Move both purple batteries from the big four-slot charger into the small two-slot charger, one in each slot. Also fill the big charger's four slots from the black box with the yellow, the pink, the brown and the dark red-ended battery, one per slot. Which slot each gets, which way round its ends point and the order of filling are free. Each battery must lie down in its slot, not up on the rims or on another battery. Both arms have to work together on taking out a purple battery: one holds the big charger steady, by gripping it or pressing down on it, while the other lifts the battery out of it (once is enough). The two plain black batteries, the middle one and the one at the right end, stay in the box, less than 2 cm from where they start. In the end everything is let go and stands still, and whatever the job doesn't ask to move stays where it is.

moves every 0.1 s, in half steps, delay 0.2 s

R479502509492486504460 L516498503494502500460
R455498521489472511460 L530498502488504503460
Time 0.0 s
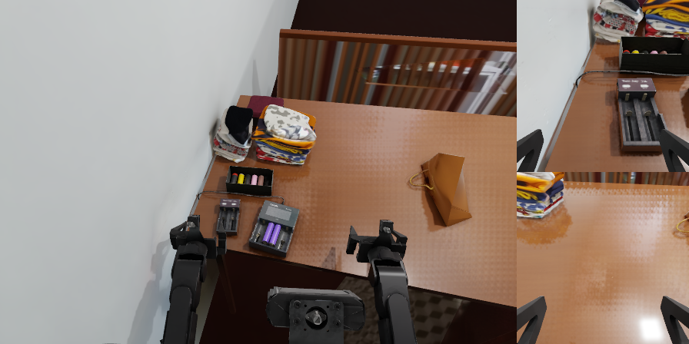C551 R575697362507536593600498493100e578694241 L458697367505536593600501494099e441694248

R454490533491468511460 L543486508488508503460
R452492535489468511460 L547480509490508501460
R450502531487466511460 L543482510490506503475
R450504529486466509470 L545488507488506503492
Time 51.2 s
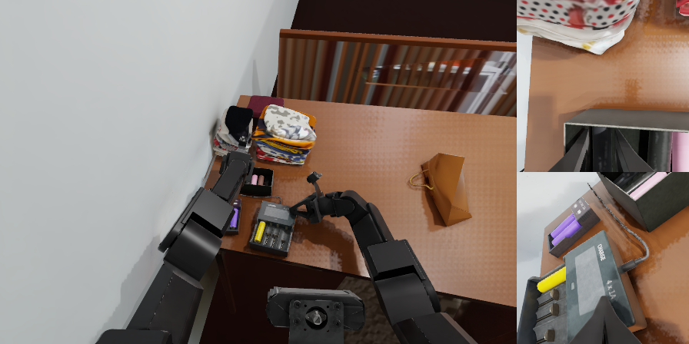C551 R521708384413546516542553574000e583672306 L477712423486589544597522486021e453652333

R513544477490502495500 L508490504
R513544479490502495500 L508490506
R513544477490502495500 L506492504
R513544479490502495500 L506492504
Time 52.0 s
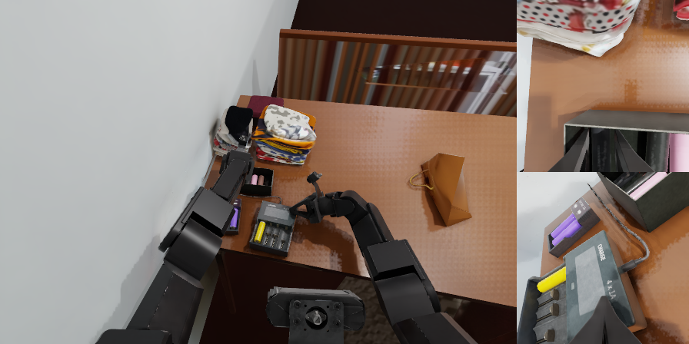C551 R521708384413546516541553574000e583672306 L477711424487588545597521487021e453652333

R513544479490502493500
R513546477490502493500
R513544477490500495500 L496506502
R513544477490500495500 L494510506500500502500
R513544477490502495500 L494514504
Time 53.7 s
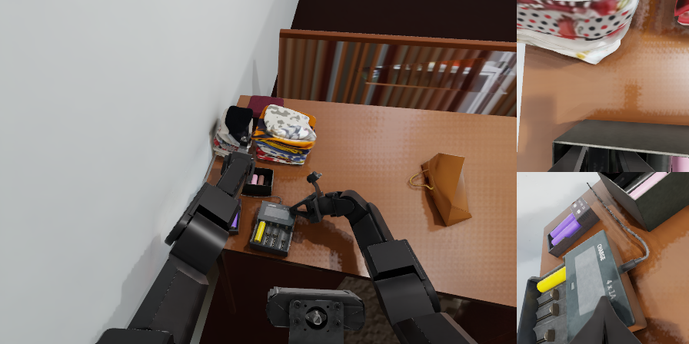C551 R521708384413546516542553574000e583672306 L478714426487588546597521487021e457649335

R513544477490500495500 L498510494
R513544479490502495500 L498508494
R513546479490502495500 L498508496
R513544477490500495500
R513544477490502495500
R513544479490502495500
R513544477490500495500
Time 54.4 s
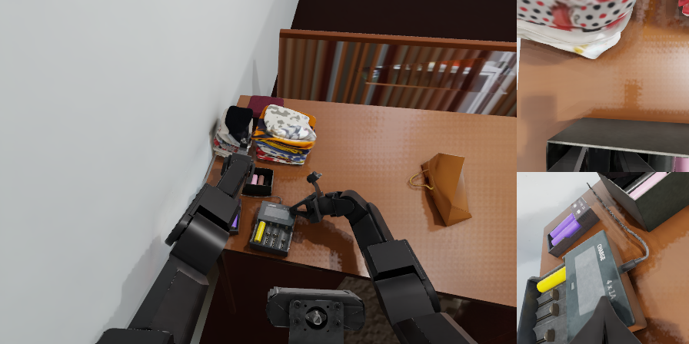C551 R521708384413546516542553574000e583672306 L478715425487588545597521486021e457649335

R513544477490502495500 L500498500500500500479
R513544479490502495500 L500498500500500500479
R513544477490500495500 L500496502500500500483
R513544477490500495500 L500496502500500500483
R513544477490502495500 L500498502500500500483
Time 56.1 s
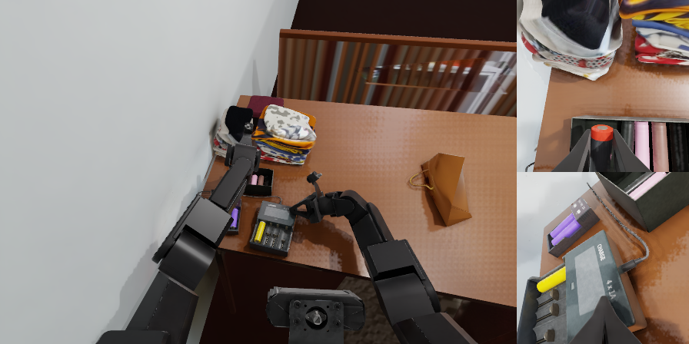C551 R521708384413546516542553574000e583672306 L484695424491580559598518490018e449657329

R513546477490502495500 L528482462512508495490
R513544477490502495500 L529476456516508493490
R513546477490500495500 L540486438514510491490
R513546477490500495500 L527502448508508496490
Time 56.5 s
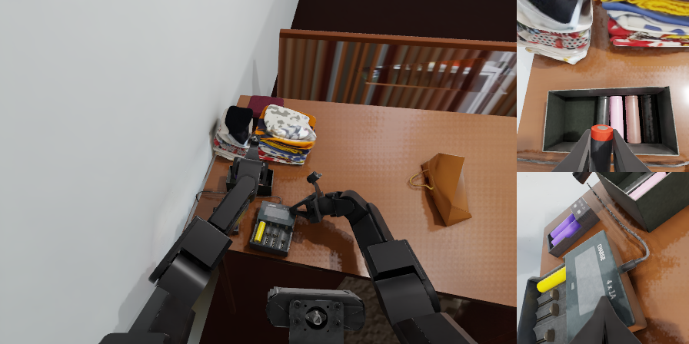C551 R521708384413546516542553574000e583672306 L491694412499577564598514486018e446667320

R513544479488502495500 L527496454512510493490
R513546479488502495500 L529492452515510489490
R513544477490502495500 L536500438515510487490
R513544479490502495500 L521508455508506494490
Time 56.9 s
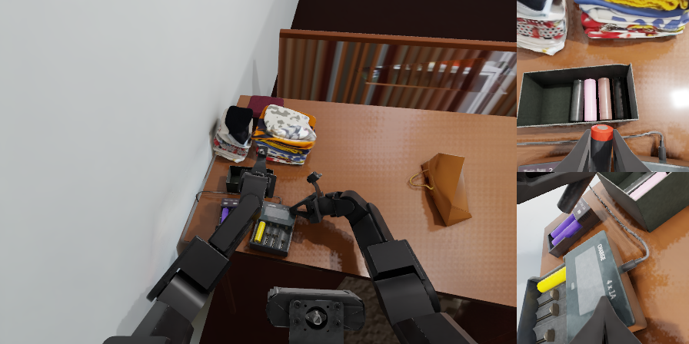C551 R521708384413546516542553574000e583672306 L498694402507572569598508481018e445674313

R513544477490500495500 L523506457510508493490
R513544477490502495500 L528496458516508491490
R513544479490502495500 L531506446512510491490
R513544479490500495500 L525516448508510494490
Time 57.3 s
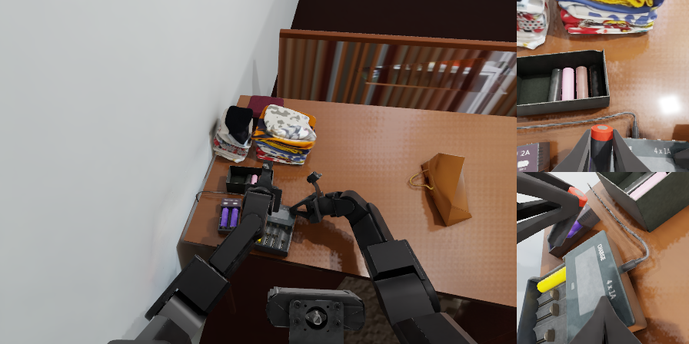C551 R521708384413546516542553574000e583672306 L504696394516566574597503477018e445680304

R513546477490502495500 L514500471506506496490e502518470
R513544479490502495500 L503500480506502498490e500514474
R513544477490502495500 L493504484508498498490
R513544477490502495500 L497512480
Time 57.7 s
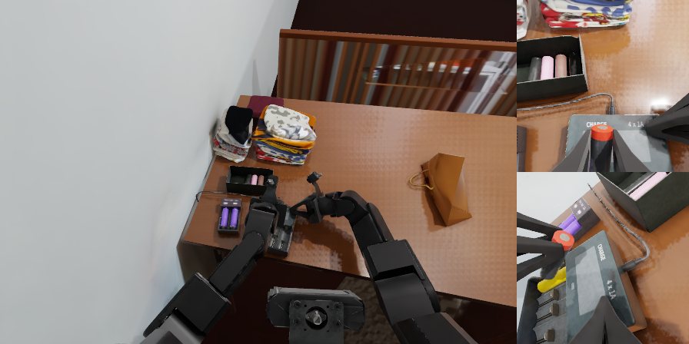C551 R521708384413546516541553574000e583672306 L508699386521562575596500472018e444684297

R513544479490502495500 L497510482504502500490
R513544477490502495500 L497502486
R513544477490502495500 L497502486506500500490
R513544479490500495500 L497504486506500500490
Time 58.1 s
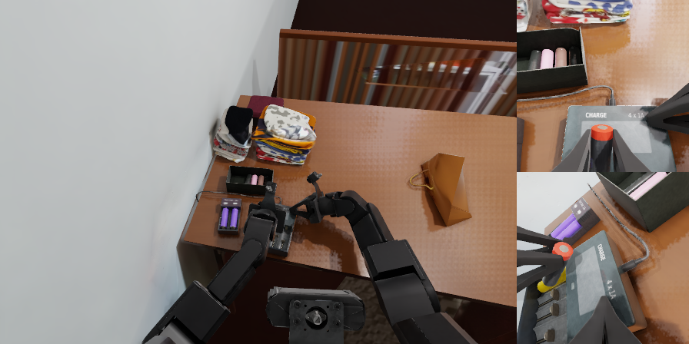C551 R521708384413546516541553574000e583672306 L508701383522560577596499473018e444687293

R513544479490500495500 L499510482
R513546479488502493500 L499504488
R513544479488502493500 L498498494
R513544479490502495500 L498494496
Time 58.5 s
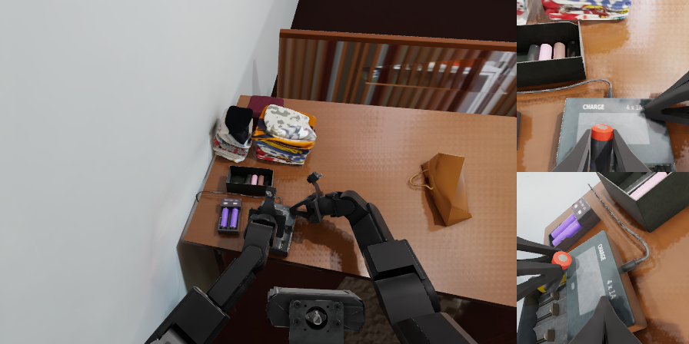C551 R521708384413546516541553574000e583672306 L508703381522559578596499473018e444688290

R513544479490502495500 L498494496
R513546479490502495500 L498494496
R513544479490502495500 L498496496
R513544477490502495500 L496498498
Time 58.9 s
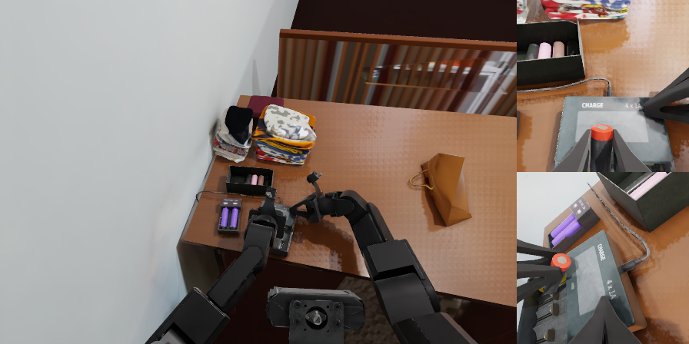C551 R521708384413546516542553574000e583672306 L508703381522558578596499473018e444688290

R513544477490502495500
R513544477490502495500
R513544477490502495500
R513544477490502495500
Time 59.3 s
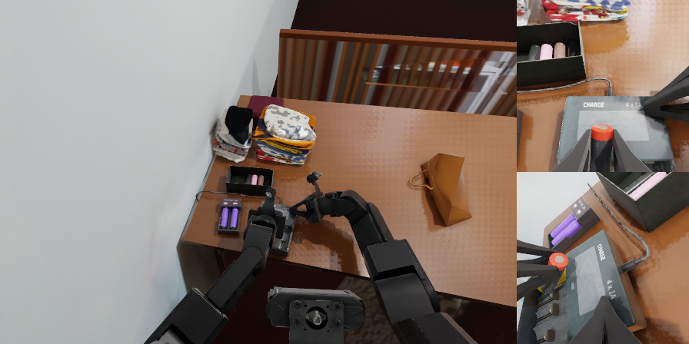C551 R521708384413546516542553574000e583672306 L507703380522558578596500473018e443688290

R513544477490502495500
R513544477490502495500 L498512498
R513544477490502495500 L498524496
R513544477490502495500 L495536488490502503490
R513544477490502495500 L491538483480500505490
R513544477490502495500 L489532481476500507490
R513544477490502495500 L491528477475500510490
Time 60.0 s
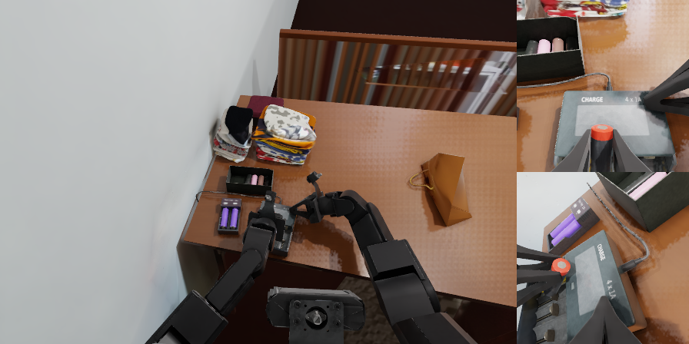C551 R521708384413546516542553574000e583672306 L507705379523559577596499472018e443688289

R513544477490502495500 L490526475475500510490
R513544477490502495500 L490526473478500507490
R513544477490502495500 L491522481484500505490
R513544477490500495500 L499524484480500505490
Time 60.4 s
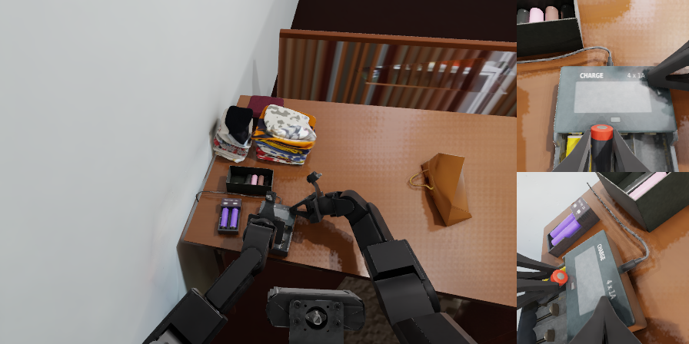C551 R521708384413546516542553574000e583672306 L506708375520571567596499472017e442687290

R513544477490500495500 L505526488476500507490
R513544479490502495500 L512520495480500507490
R513546479488502495500 L510520503476500505490
R513544479490502495500 L508520508472500506490
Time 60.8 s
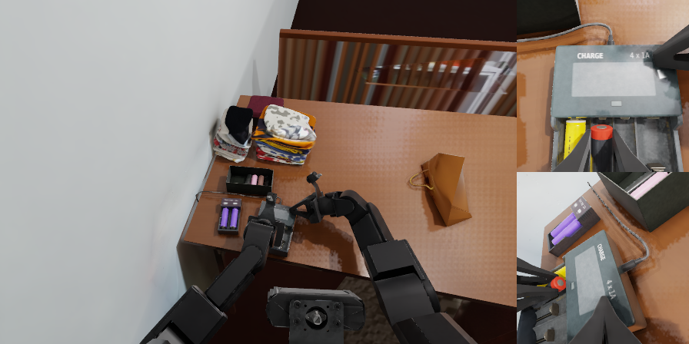C551 R521708384413546516542553574000e583672306 L505710372516579558596501472017e443687292

R513544479490502495500 L509518512472498508490
R513544479490502495500 L509512510484498503490
R513544479490502495500 L508508506
R513546479490502495500 L506504500
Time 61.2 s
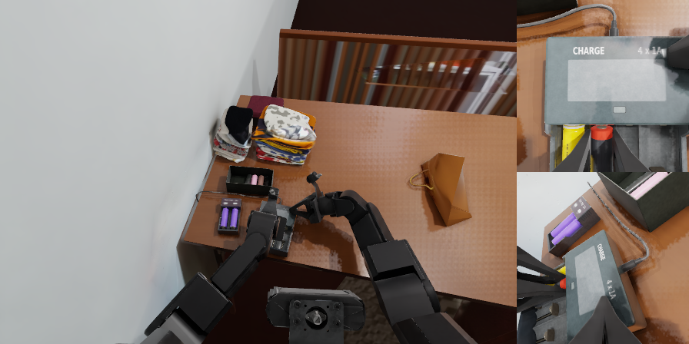C551 R521708384413546516542553574000e583672306 L505713373512588545596501473017e445684298

R513544479490502495500 L506504500
R513544479488502495500 L508504500
R513544479488502495500 L508504500
R513544479490502495500 L506504500
R513544477490502495500 L504504500
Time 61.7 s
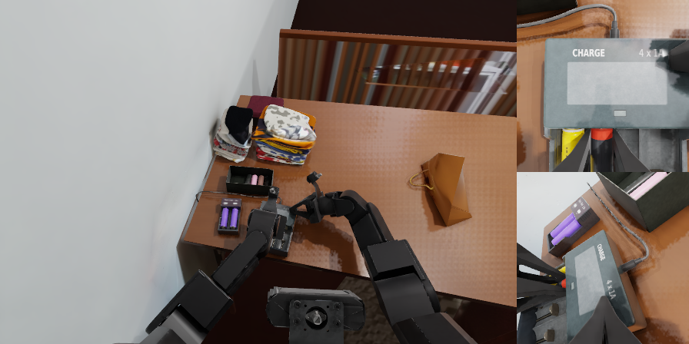C551 R521708384413546516542553574000e583672306 L505713373512589544596500473017e446684299

R513546477490502495500 L506504500
R513544479490502495500 L504504500498500500514
R513546477490500495500 L500504500498500500506
R513544477490500495500 L500498504
R513546477490500495500 L502488508
R513544477490500495500 L501464510512500497500
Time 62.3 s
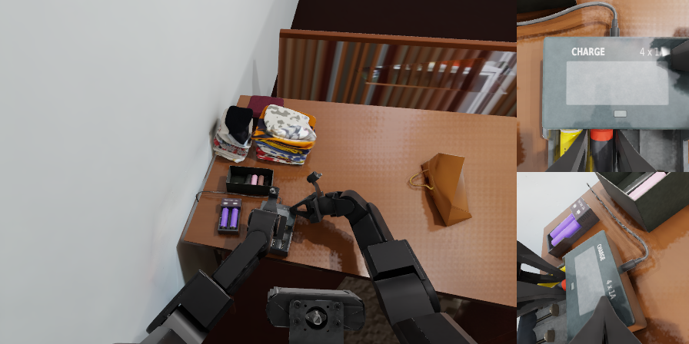C551 R521708384413546516542553574000e583672306 L506713374512589544596500473023e446684299

R513544477488502495500 L499436514524500493500
R513544477488502495500 L494434536518498493500
R511544477490500495500 L489448559506496496500
R511544477490500495500 L479460579498492498500e500460562
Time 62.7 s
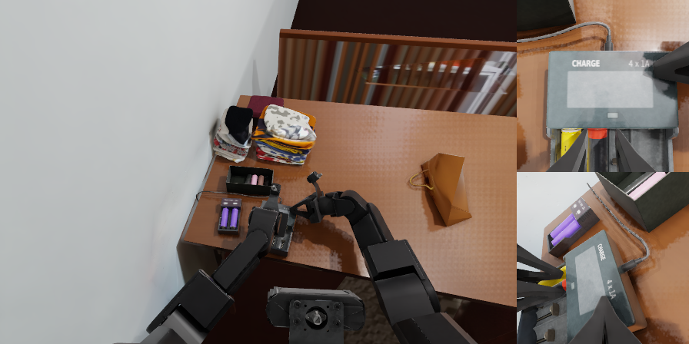C551 R521708384413546516542553574000e583672306 L507708375515586549596499472022e446683300

R513546477490500495500 L477464584498490500500e502456564
R511544477490500495500 L477474580498492502500
R513546479490502495500 L478484573496492500500
R511544479490502495500 L478488575496492500500
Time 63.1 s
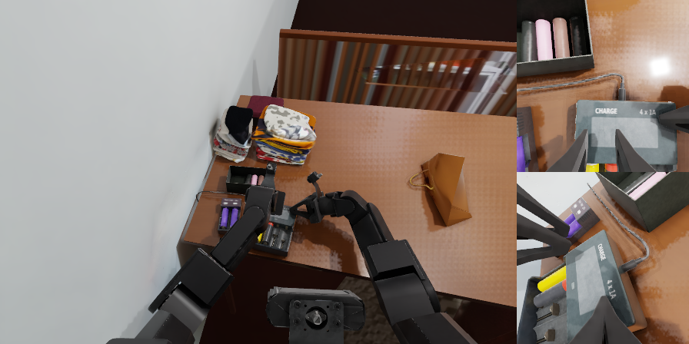C551 R521708384413546516542553574000e583672306 L505701388514586549597498476022e447677310

R513546477490500495500 L486488577496492498500
R513544477490500495500 L483490579496490498500
R513546477488502493500 L487496549496494498500
R513544479488502493500 L487502547496494500500
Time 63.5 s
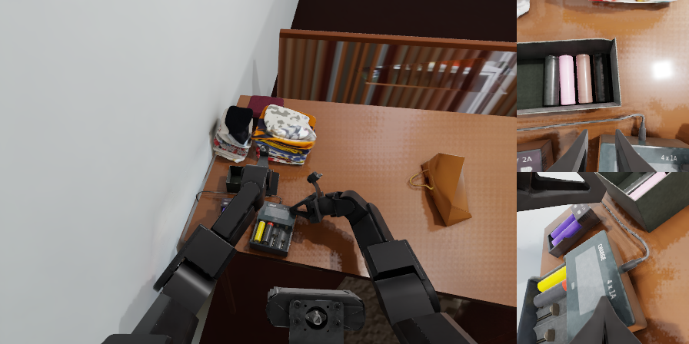C551 R521708384413546516541553574000e583672306 L501699403513588547598496481022e449669319

R511544477490500495500 L489508557496494498500
R513544477490502495500 L486504565494492498500
R513546479490502495500 L487494547496494500500
R513544477490502495500 L491514525
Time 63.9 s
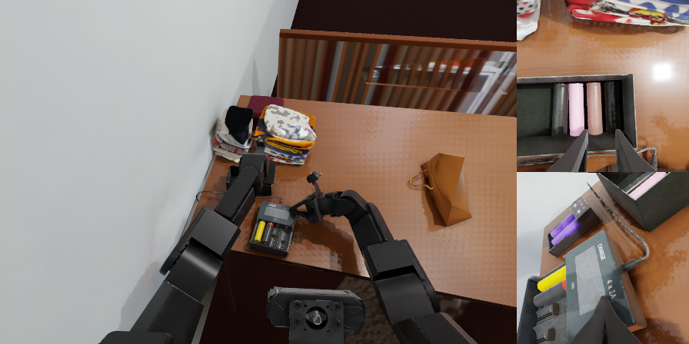C551 R521708384413546516542553574000e583672306 L500701413512589545599495484022e453663325

R513546477490502495500 L501530514
R513544477490502495500 L500536508
R513544477490500495500 L501522510
R513544477490500495500 L501502512
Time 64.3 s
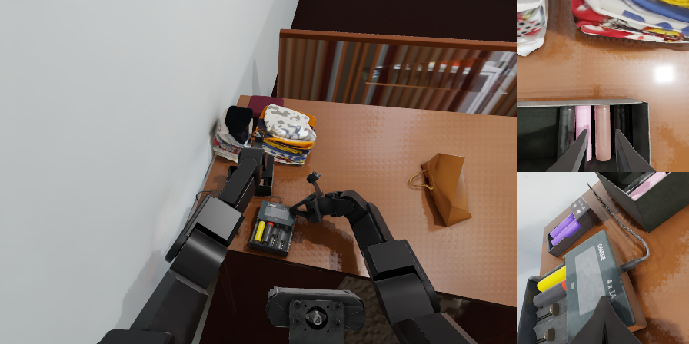C551 R521708384413546516542553574000e583672306 L498703418511589544599495485022e456658329

R513546477490502495500 L503498512
R513546477490502495500 L505500510
R513544477490500495500 L504504506
R513544477490500495500 L504504508
